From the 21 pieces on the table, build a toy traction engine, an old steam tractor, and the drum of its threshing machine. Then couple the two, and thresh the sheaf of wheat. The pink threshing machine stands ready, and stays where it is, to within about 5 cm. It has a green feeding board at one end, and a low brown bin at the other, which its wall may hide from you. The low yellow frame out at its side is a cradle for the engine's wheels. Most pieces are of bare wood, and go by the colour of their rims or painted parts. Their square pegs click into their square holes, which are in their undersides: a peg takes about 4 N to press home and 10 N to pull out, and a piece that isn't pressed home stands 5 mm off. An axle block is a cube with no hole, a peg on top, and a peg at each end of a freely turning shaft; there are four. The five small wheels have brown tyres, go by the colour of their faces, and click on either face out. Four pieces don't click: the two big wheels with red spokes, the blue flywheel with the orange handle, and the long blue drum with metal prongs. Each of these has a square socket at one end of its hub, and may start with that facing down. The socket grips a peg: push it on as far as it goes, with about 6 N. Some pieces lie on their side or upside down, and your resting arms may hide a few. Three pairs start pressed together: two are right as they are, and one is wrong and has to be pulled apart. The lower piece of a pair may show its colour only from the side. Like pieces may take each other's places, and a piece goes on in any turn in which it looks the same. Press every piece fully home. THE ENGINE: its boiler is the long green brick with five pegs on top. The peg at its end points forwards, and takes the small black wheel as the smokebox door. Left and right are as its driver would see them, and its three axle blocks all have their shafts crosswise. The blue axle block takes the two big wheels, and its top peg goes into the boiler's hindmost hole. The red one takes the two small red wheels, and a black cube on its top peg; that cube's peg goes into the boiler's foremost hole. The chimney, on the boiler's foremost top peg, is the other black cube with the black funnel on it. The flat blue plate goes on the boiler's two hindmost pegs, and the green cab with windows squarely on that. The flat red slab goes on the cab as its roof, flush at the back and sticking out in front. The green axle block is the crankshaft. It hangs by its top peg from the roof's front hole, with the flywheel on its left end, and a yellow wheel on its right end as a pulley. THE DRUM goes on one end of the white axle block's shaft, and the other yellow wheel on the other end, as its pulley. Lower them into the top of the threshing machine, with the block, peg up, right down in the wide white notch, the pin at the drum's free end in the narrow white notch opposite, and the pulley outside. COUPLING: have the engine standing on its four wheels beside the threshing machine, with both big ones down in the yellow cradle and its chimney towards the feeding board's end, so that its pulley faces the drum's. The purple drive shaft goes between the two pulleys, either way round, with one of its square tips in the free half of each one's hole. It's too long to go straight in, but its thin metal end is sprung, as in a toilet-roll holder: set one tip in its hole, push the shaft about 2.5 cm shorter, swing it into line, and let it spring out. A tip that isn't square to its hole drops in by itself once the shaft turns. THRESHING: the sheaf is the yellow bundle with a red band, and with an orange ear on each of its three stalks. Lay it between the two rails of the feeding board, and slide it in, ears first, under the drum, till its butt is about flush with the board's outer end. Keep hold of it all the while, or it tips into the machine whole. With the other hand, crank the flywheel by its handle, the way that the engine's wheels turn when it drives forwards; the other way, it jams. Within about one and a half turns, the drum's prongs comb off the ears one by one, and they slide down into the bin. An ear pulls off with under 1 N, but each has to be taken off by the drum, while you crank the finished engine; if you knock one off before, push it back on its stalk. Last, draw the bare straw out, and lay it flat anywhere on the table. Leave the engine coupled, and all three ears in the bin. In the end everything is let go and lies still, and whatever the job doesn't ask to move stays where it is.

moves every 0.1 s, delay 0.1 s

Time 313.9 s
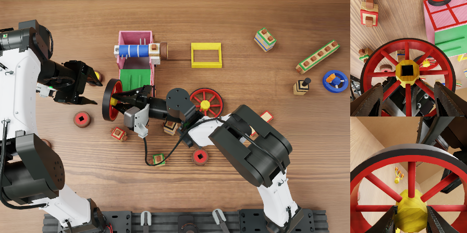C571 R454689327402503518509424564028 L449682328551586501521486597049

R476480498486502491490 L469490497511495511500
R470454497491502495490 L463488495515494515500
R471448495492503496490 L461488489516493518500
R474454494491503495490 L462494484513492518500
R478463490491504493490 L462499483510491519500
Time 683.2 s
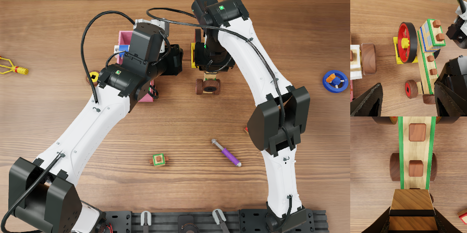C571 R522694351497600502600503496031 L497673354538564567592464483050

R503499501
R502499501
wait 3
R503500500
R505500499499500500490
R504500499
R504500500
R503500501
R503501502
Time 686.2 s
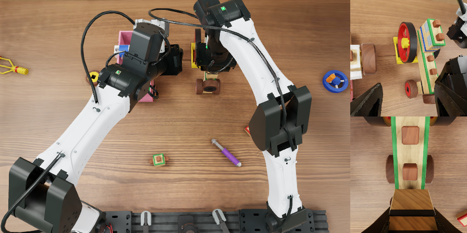C571 R523695351497600503600503496031 L497673354538564567592464483050

R498502496
R498503497
R498503497
R498504497
R499504498
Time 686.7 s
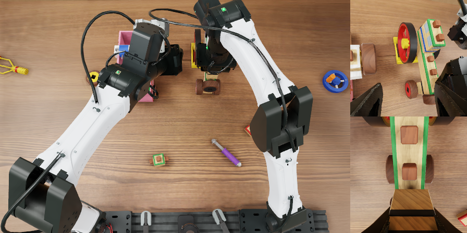C571 R523695351497600503600503495031 L497673354538564567592464483050

R499504499
R499504499
R498504499
R499504499
R499504499
R499504499
R499504499
R499504499
R499504499
R499504499
R499504499
R499504499
R499504499
R500498499
R501492499
R499492499
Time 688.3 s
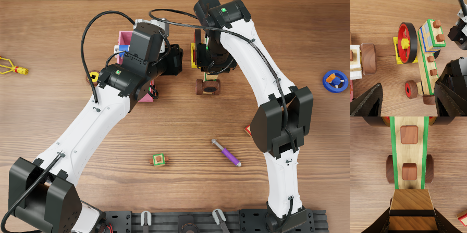C571 R523695350497600502600503495031 L497673354538564567592464483050

R496493502500498500490
R495493505
R495493507503498501490
R497493508503499502490
R498494508503499502490
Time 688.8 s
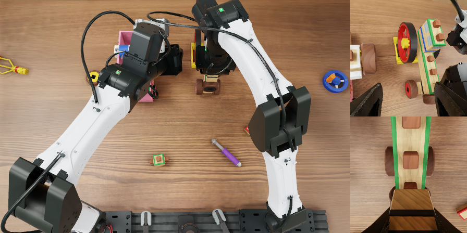C571 R523695348498600499600502496031 L497673354538564567592464483050

R498494508503499502490
R498494508503499501490
R499494508503499501490
R500496506
R500498503
hold
R501500501
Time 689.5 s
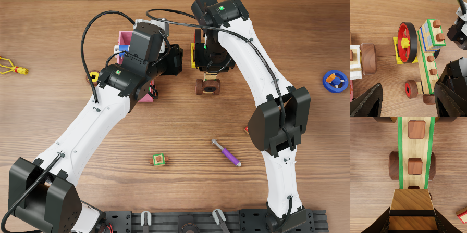C571 R522694350497600502600503497031 L497673354538564567592464483050

hold
hold
hold
hold
hold
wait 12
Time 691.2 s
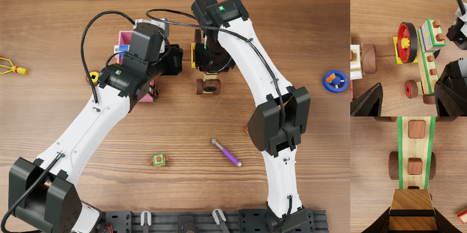C571 R522694350497600502600503498031 L497673354538564567592464483050

hold
R502500501501502500490
R504499503
R503498503
R502497504
R502497504
R502497504
R502497504
R502497504
R502497503
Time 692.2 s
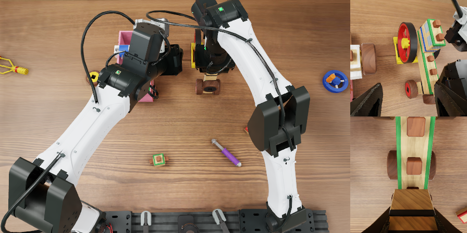C571 R522695350498600501600502498031 L497673354538564567592464483050

R502497502
R501497501
R501497500
R500497500
R500497500
R500497500
R500498500
R500498500
R500498500
R501497500
R501497500
R499497499
R498498498
R498498498
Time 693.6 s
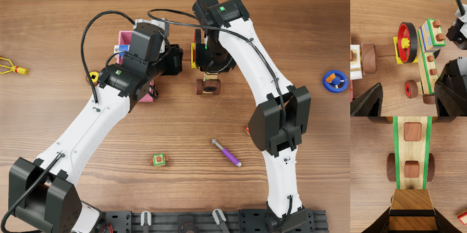C571 R523695350497600502600503496031 L497673354538564567592464483050

R498499498
R498500498
R498500499
R498500499
R497499499
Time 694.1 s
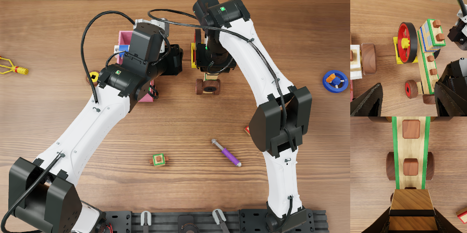C571 R523695350497600502600503496031 L497673354538564567592464483050

R498500499
hold
R500500500
R500502501
R500502501
R500503500
R500503500
R500503500
R500502500
R500502500
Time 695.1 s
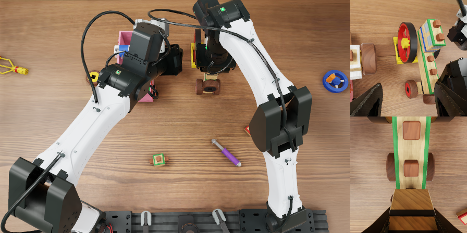C571 R523695350497600502600503496031 L497673354538564567592464483050

R500503500
R500502500
R500502500
R500502500
R500503500
R500503500
R500503499
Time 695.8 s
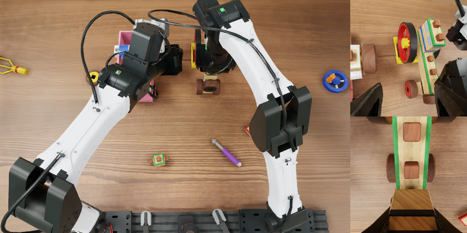C571 R523696350497600502600503496031 L497673354538564567592464483050

R500502499
hold
hold
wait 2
R501509498498500500490
R502517497496500499490
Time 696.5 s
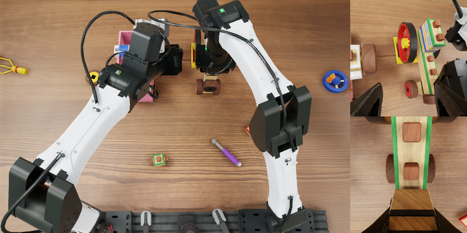C571 R523697350497600502600503496031 L497673354538564567592464483050

R502521495495500498490
R503526494493500497490
R503524494493500497490
R502521495493500498490
R502521495493500498490
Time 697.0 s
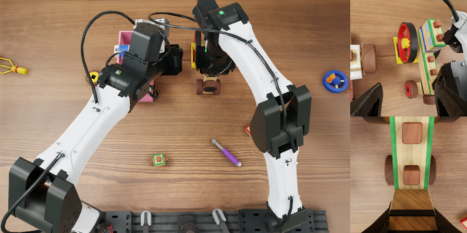C571 R523698350497600502600503496031 L497673354538564567592464483050

R502521495494500498490
R502520496494500498490
R502513497496500499490
R501506500498500500490
R500502500499500500490
R500498501500500500490
R500498502
R499499503
R499499503
R499499503
R499498503
R499499503
R499499503
R499499503
R499499503
R499498502
R500499502
R500499502
hold
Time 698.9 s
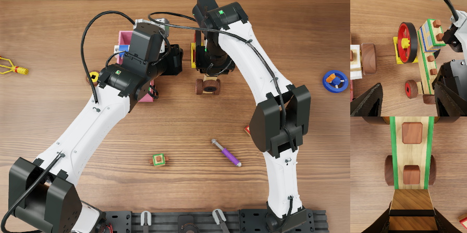C571 R523698351497600502600503496031 L497673354538564567592464483050

hold
hold
hold
R499499500500500501523
R499499500500500501523
R499500500500500501519
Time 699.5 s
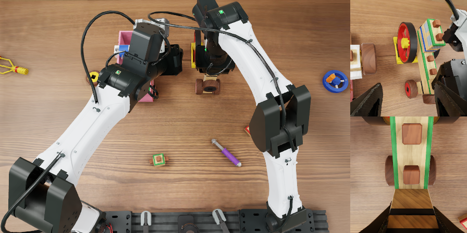C571 R523698351497600503600503496043 L497673354538564567592464483050

R500502498
R500502497
R500502497
R501494497
R502486497
R504475509504500502500
R505469522510500504500
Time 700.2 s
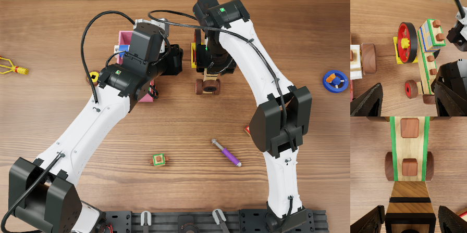C571 R523694350497600503600503496052 L497673354538564567592464483050

R514466533515501506539
R523464538518501506539
R531458540521501506518
R535448540524501506500
R539439534525500504500
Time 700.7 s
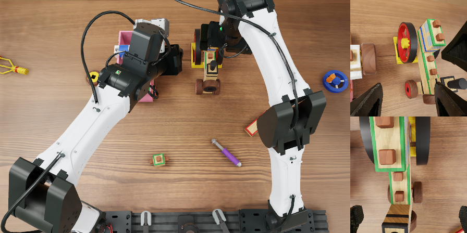C571 R530683365491597523599511494091 L497673354538564567592464483050

R542431530526500503500
R547430524525500501500
R550434521524500499500
R554440516522500497500
R557444512520500495500
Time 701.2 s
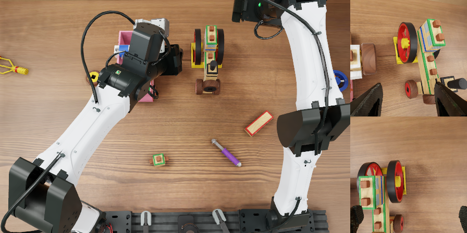C571 R549665378490586550599516493091 L497673354538564567592464483050

R552452505516500494500
R546457501514500494500
R541461499513499494500
R528467498510499496500
R530472495508499495500
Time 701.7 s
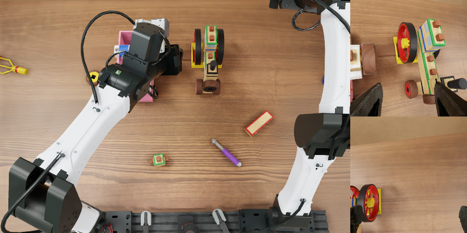C571 R570654382497578562599511492091 L497673354538564567592464483050

R533475494507500495500
R541476492507501494500
R532476493507501495500
R531481490505500495500
R532487489503500495500
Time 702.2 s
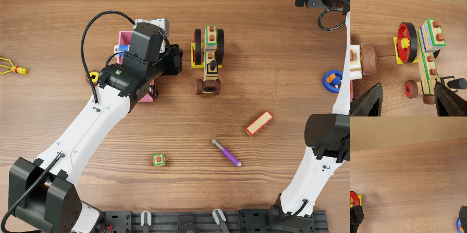C571 R584651381503576565599506489091 L497673354538564567592464483050

R540493488501501495500
R532494489501501495500
R529500488499500496500
R529507487497500496500
R535509485496501496500
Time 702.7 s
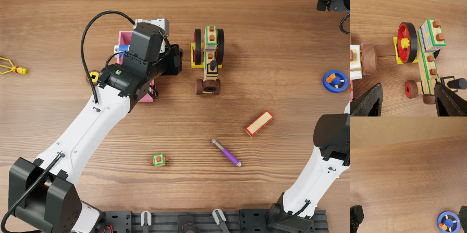C571 R598652378508576564599501486091 L497673354538564567592464483050

R528506487497501497500
R526511487496500498500
R525520486494500499500
R530526483492500500500
R523519487494500499500
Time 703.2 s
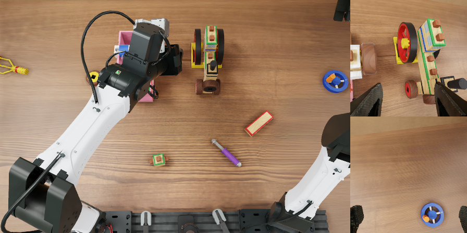C571 R610657373512580559599498483091 L497673354538564567592464483050

R520522487494500500500
R519532486491499501500
R524537484490500502500
R520527488493500501500
R517535488492500503500
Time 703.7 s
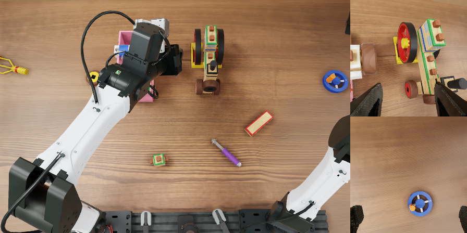C571 R620665367513585552598496481091 L497673354538564567592464483050

R515543488490499504500
R517549486489500505500
R515540489491500504500
R512541489492500504500
R509544488492499504500
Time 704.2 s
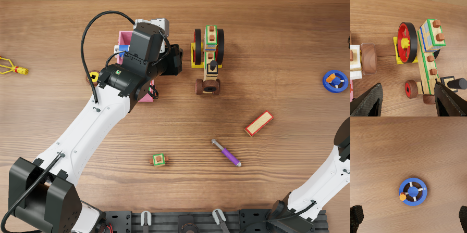C571 R626677362510590542598498480091 L497673354538564567592464483050

R510550485491499505500
R508540488492499504500
R506541489493500504500
R504545490493500504500
R503550487493500505500
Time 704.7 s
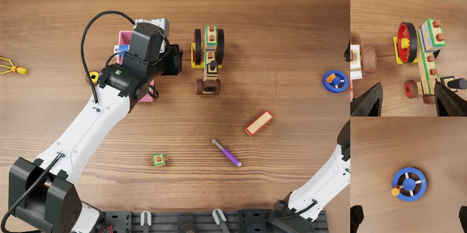C571 R628690358507593535598500480091 L497673354538564567592464483050

R503543488493500505500
R501539491494499504500
R499535496497499503500
R498533497497499503500
R496532495496499503500
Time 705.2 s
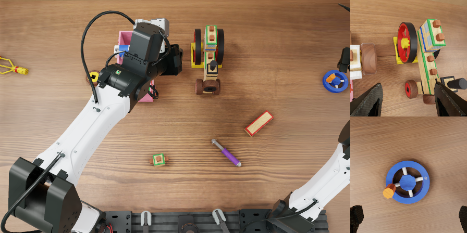C571 R629702356505595531598501480091 L497673354538564567592464483050

R496528496497499503500
R496525496497499503500
R496523496497499502500
R496523497497499502500
R496523496497499503500
